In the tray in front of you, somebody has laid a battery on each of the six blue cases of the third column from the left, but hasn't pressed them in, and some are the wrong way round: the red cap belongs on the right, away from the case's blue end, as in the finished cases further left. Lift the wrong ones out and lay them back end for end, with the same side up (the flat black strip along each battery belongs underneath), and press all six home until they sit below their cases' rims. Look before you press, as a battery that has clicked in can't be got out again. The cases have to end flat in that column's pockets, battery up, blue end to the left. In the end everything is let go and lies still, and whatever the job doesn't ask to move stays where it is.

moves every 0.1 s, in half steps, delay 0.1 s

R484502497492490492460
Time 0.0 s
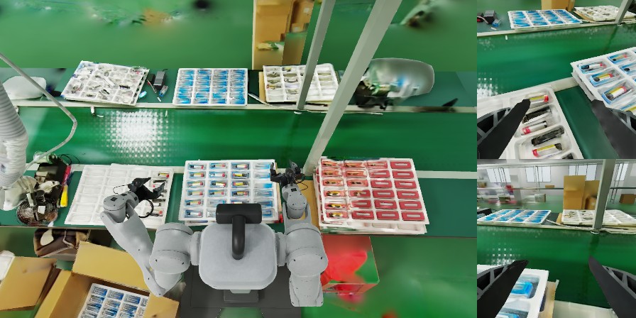C562 R547787399487527595599502513082e559776257 L399789373534559573592494462083e425776267

R468504495485478481460
R462496496483472477460
R462496496483474477478
R462496498483474477490
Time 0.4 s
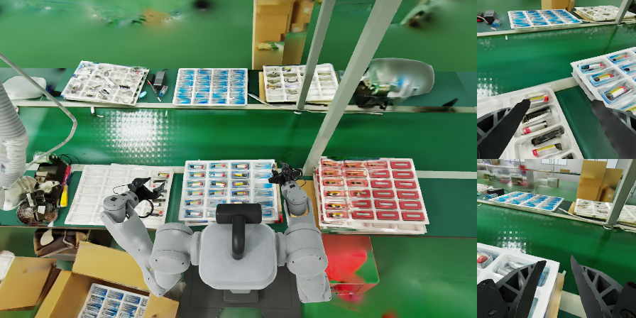C562 R541789397478541589596493527033e566775261 L399789373534559573592494462083e425776267

R460496496483472477500
R462494498485474477500
R460496498483474477500
R460498496483472477500
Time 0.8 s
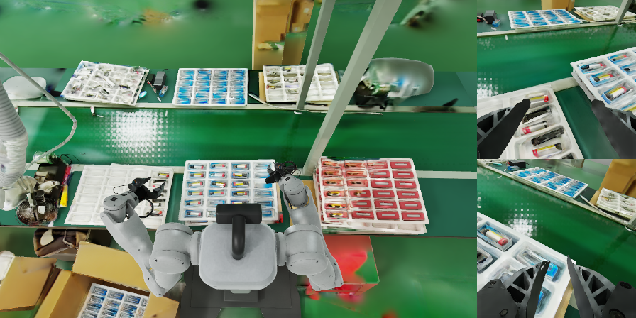C562 R533790396470557577587484546028e578773272 L399789373534559573592494462083e425776267

R464496498485472477500
R466500496483474475500
R478496501491486486500e610398593
R486500501489486479500e597372608
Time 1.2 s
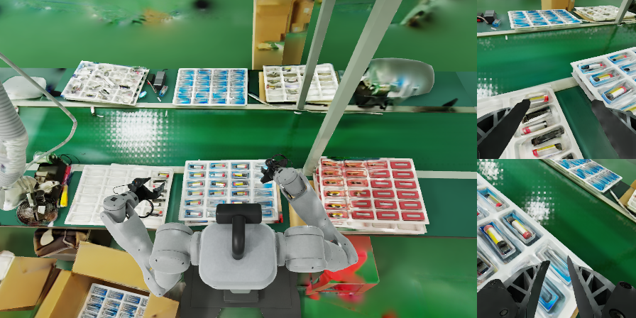C562 R525790395465569564575479563028e592763290 L399789373534559573592494462083e425776267

R472504495483478475500e569364623
R478500503485474471500
R472498503485474473500
R472498503483474475500
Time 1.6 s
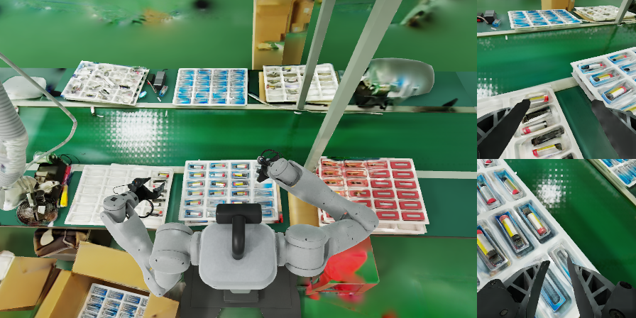C562 R519792393467581549560478577028e603739312 L399789373534559573592494462083e425776267

R472496505485474475500
R470496503485474475500
R470498501483474475500
R472498503483474475500
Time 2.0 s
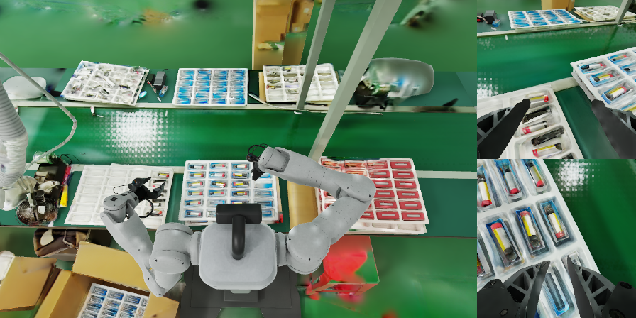C562 R512792391473591531541482589028e597719331 L399789373534559573592494462083e425776267

R472498503483474475500
R472498503485474475500
R484498505493486486500e440438533
R486500505493488488500e441438525
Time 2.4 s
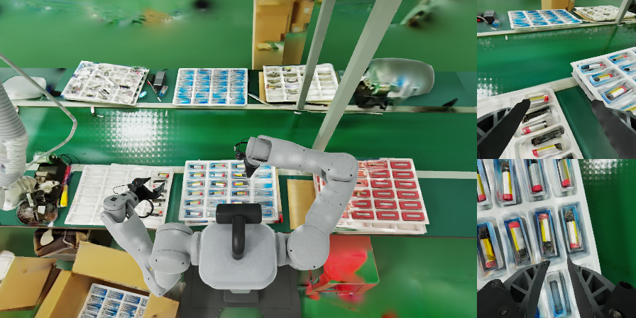C562 R505793390483597515521489597028e582705343 L399789373534559573592494462083e425776267

R490502504491486484500
R482498503491484484500
R492500506494492490500e450460510
R492498506496494494500e454460506
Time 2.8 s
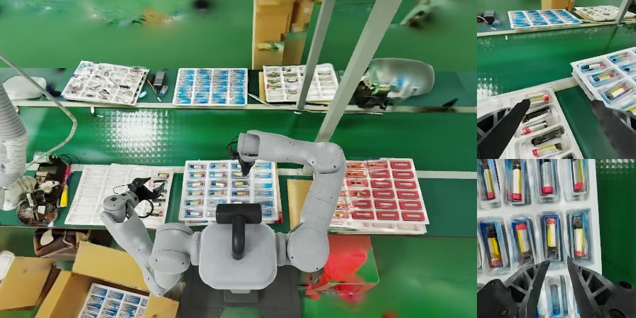C562 R501793389491599507511494599028e570696348 L399789373534559573592494462083e425776267

R496498506496492492500
R490500502494490490500
R488500501494490490500
R488500501494490490500e440472503
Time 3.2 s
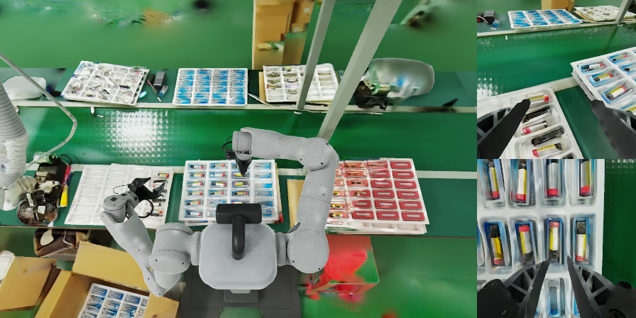C562 R499793389497600502505498600028e561690349 L399789373534559573592494462083e425776267

R494500504496494494500e454472498
R502498506
R504498504
hold
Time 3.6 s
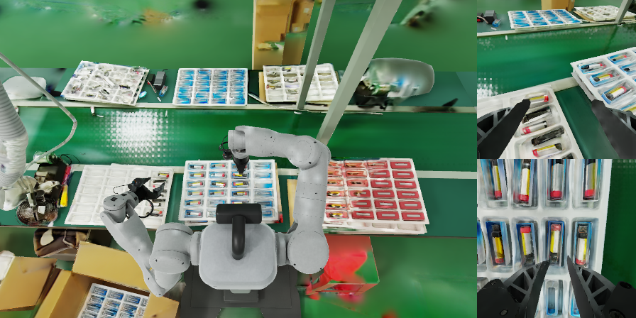C562 R498793389500600500501500600028e554687349 L399789373534559573592494462083e425776267

hold
hold
R498516498500502500486
R496528496500504500486
R494534492500504500492
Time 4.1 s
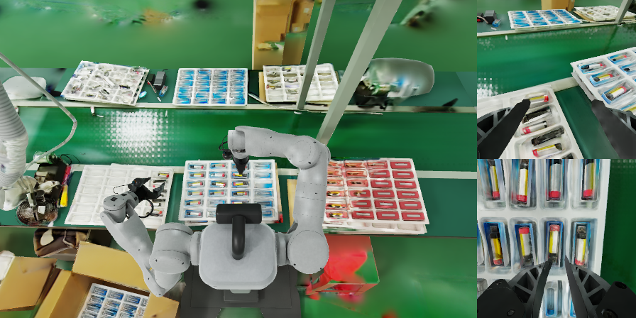C562 R498795390500600500502500600019e553688350 L399789373534559573592494462083e425776267

R494528494
R496518494e482496501
R496514496e478490499
R502512502500502498500
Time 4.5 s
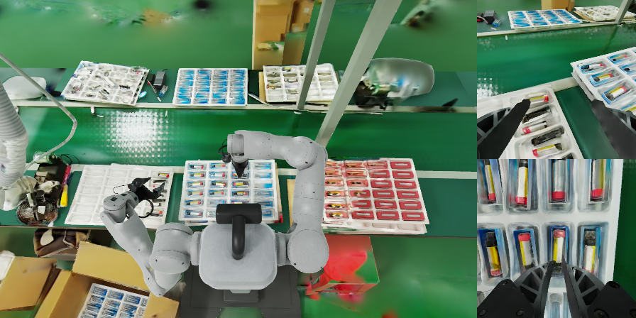C562 R497800388499600500504500600015e552690350 L399789373534559573592494462083e425776267

R500514500
R498518498
R498518496
R498512496e484492499
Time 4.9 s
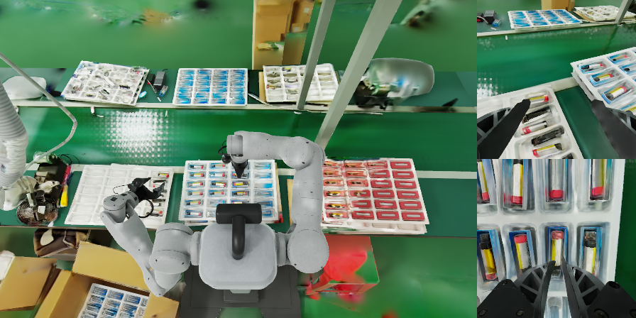C562 R497802388500600500505500600015e550690351 L399789373534559573592494462083e425776267

R500506498e484488497
R504500504
R502500504
hold
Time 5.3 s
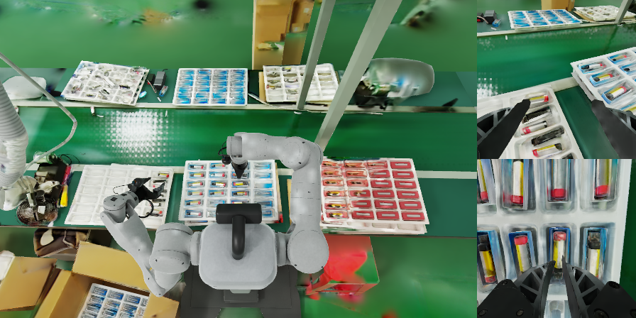C562 R497803388500600499505501600015e548690351 L399789373534559573592494462083e425776267

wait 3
R500506500
R500512500
R500512500
R500508500
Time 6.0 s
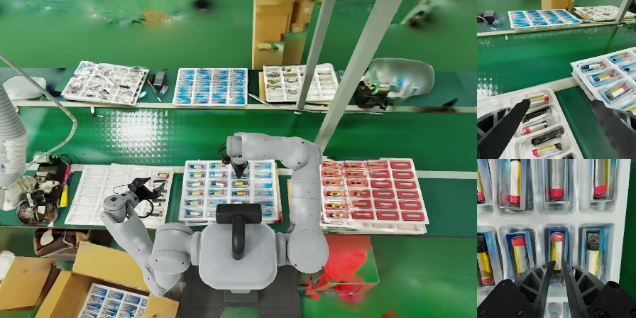C562 R496804388500600500505500600015e548690351 L399789373534559573592494462083e425776267

hold
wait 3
R500496498
R500490498
R500492498
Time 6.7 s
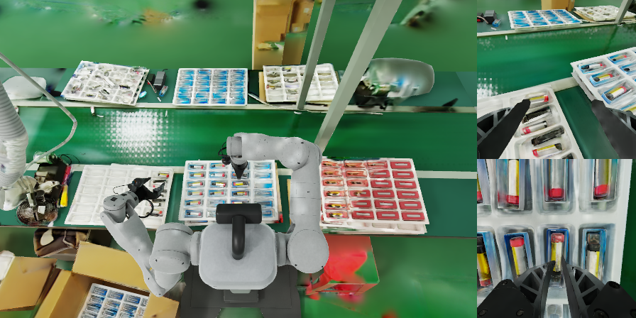C562 R496805388500600500505500600015e547691351 L399789373534559573592494462083e425776267

R500494500
R500502500
R500506502e488492497
R500506502e488492497
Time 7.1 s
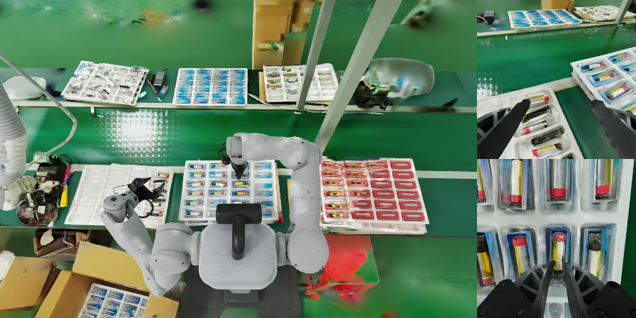C562 R496805388500600499504501600015e547690351 L399789373534559573592494462083e425776267

R504500504
R502498502
R500496502
R500496502
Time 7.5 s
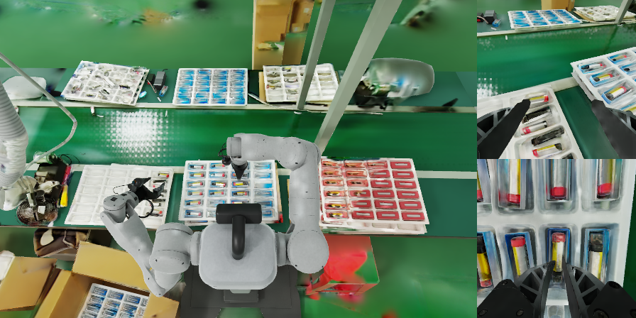C562 R497805388500600499504501600015e546690351 L399789373534559573592494462083e425776267

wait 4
R500502500
R500506498
R500506498
R500504498
hold
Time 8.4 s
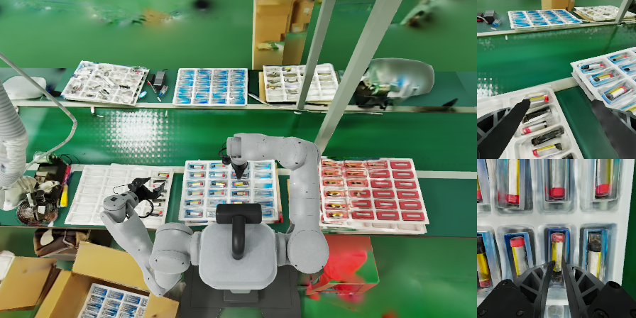C562 R496805388500600500505500600015e546690350 L399789373534559573592494462083e425776267

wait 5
R500500500500500500494
R500500500500500500494
hold
hold
hold
R500496500500500500505
R500492500
R500484500
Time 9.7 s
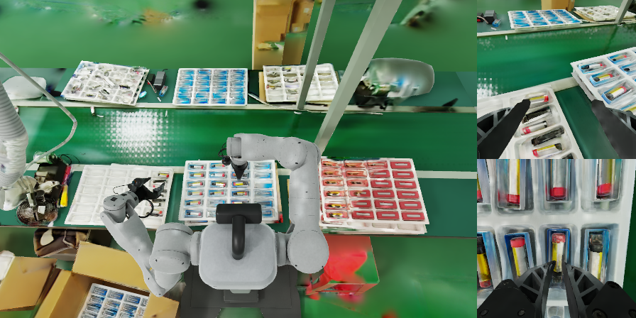C562 R496805388500600500505500600014e546689350 L399789373534559573592494462083e425776267

R500476502
R498468502
R498462502
R498472502502456500500
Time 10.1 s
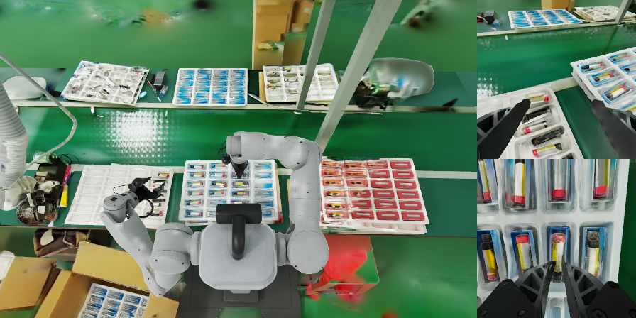C562 R497801388500600499504501600014e546687350 L399789373534559573592494462083e425776267

R500486504502410502500e480472489
R506496500500396498500
R508498502500398496500
R502496502502396498500
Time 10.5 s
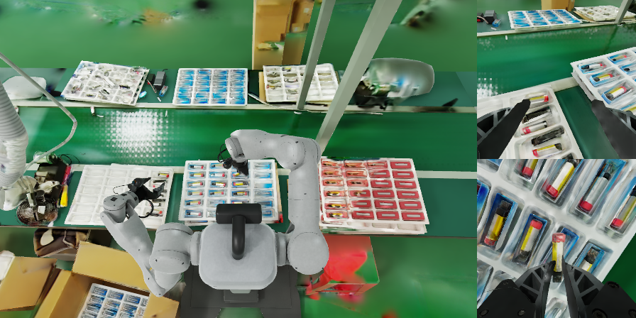C562 R496799388499600499445500584014e544682348 L399789373534559573592494462083e425776267

R504496504502396500500e506502500
R502496502502396500500e512506503
R498500500498398500500
R496500498498396500500
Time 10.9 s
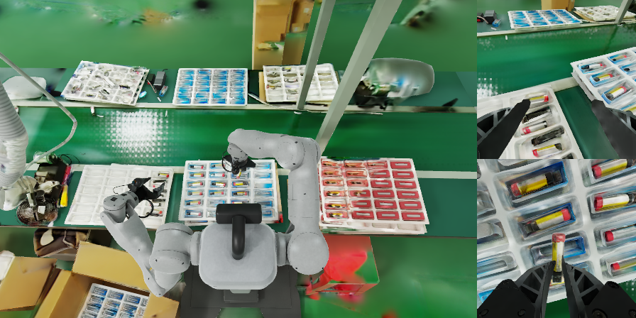C562 R497799388500600500402500520014e543682348 L399789373534559573592494462083e425776267

R498498502500396500500
R500498500500398500500
R498498500500398502500e542532512
R496500498500394502500e545540514
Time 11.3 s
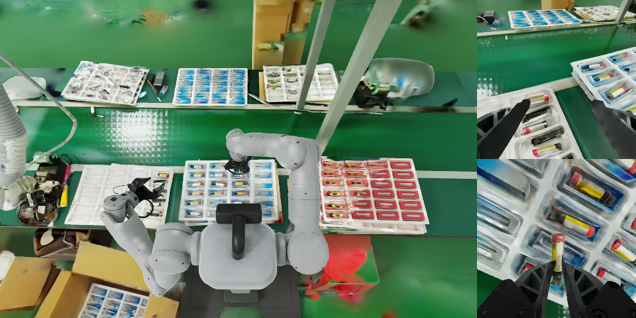C562 R497799388501600500415501447014e545684348 L399789373534559573592494462083e425776267

R494500496498388502500e528528509
R498500496498374500500e496500500
R504498496498362496500
R514498493498392492500e474478493
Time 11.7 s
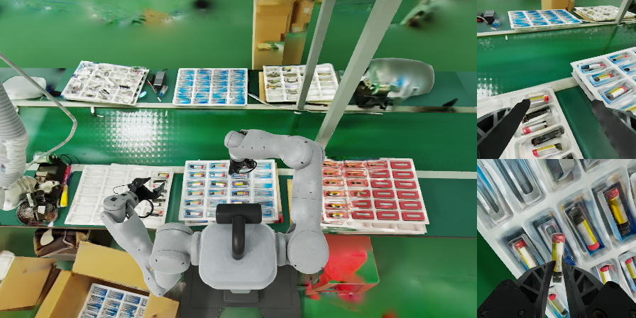C562 R494799389496600501458500409014e548687350 L399789373534559573592494462083e425776267

R524496491498430490500e482482493
R518496497498472492500
R504496502500494498500
R498496504
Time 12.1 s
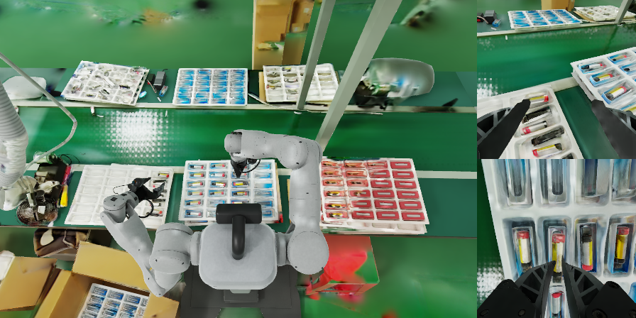C562 R497799387500600499495499400014e546685349 L399789373534559573592494462083e425776267

R500496504
R500496504
R500498506
R500498504
hold
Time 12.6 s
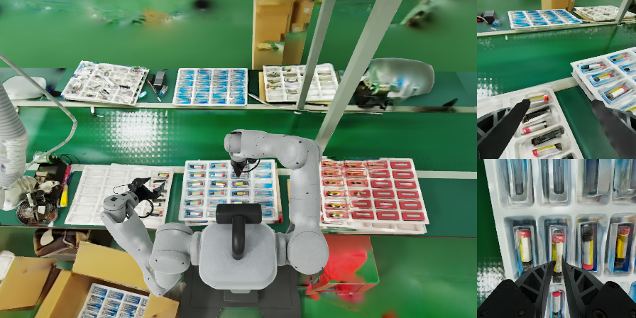C562 R497799388500600500495500400014e545685349 L399789373534559573592494462083e425776267

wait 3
R502510498
R502516496
R502518492
R500518494
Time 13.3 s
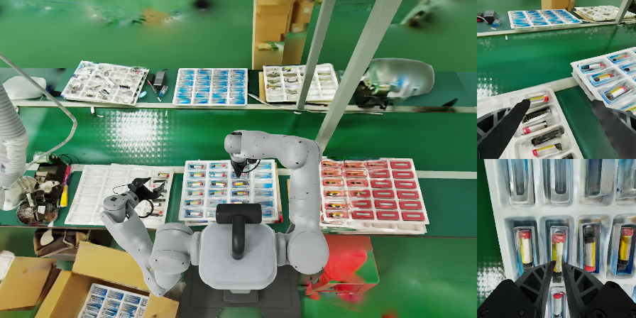C562 R497800388500600500495500400014e545685349 L399789373534559573592494462083e425776267

R500518496
R500518498e486504501
R500514498e486502499
R502510500
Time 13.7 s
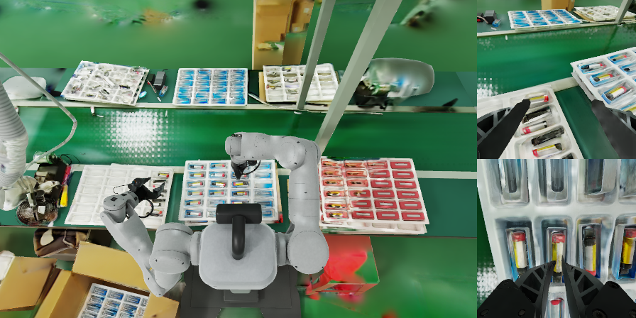C562 R497803387500600500495500400014e545686350 L399789373534559573592494462083e425776267

R500506502
R498506500
R498504498500498500514
R498504498500498500510
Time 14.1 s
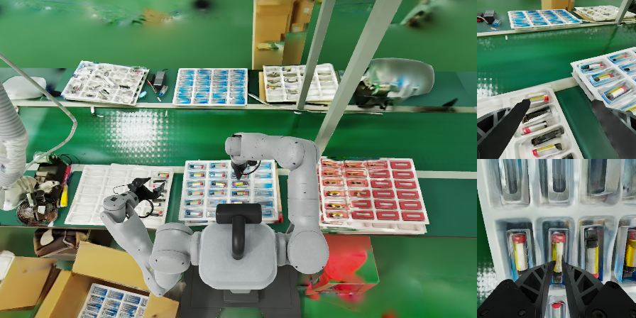C562 R497804388500600500495500400015e544687350 L399789373534559573592494462083e425776267

R500502498500500498506
hold
hold
hold
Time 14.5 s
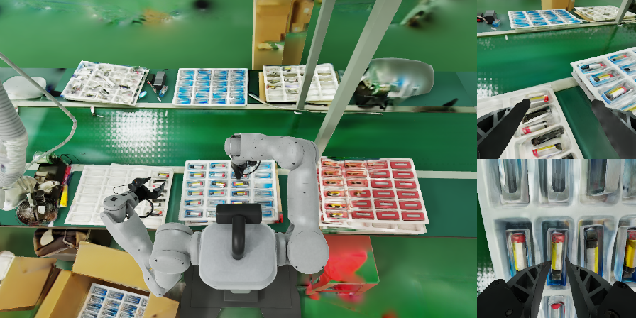C562 R497804387500600500495500400024e544686349 L399789373534559573592494462083e425776267

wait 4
R500492500
R500482500
R501480480500496500491
R502486466500492502491
R502492462500492502494
R501492470500494500500
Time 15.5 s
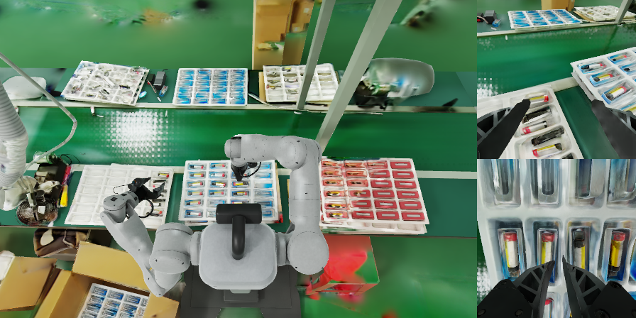C562 R497802383500600500499500400016e545684348 L399789373534559573592494462083e425776267

R501498476500494500500
R501502484
R501504486
R501504488500496500500
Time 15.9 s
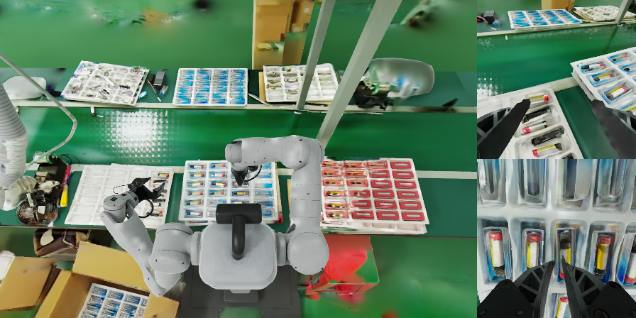C562 R498802379501600500502500400015e546682348 L399789373534559573592494462083e425776267

R501506486
R501506488
R500504490500498502500
R500502494e494494498
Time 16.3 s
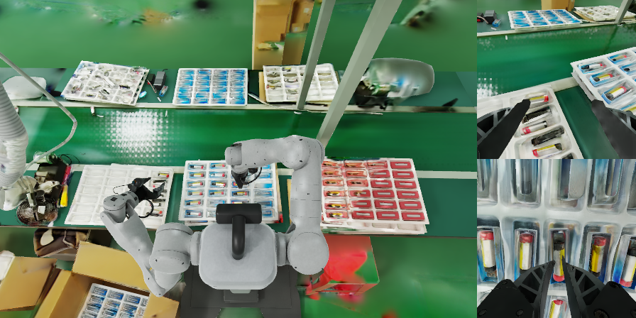C562 R498803376501600500504500400015e547682348 L399789373534559573592494462083e425776267

Re492494498
hold
hold
hold
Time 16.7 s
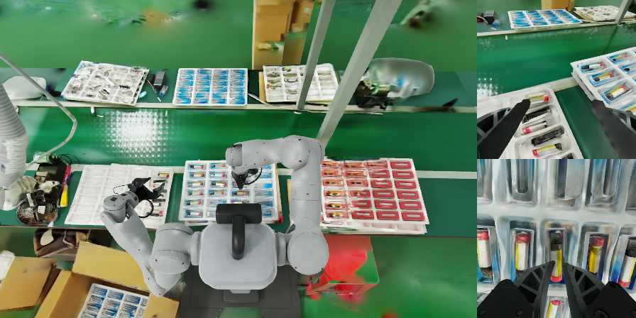C562 R498804376500600500504500400015e546682348 L399789373534559573592494462083e425776267

R500500504
R500502504
R500506502
R500512500
R500510500
R500506500
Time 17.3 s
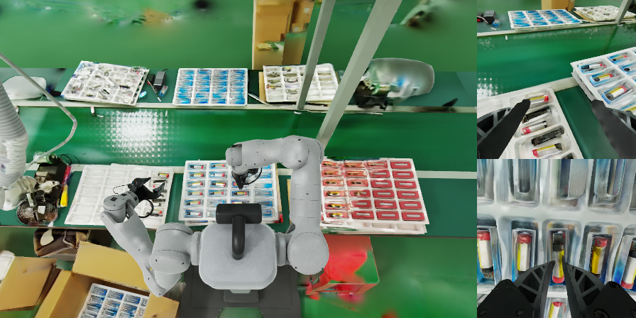C562 R498805376500600500504500400015e546682348 L399789373534559573592494462083e425776267

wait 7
R500502500
R500506500
R500504498
R500502500
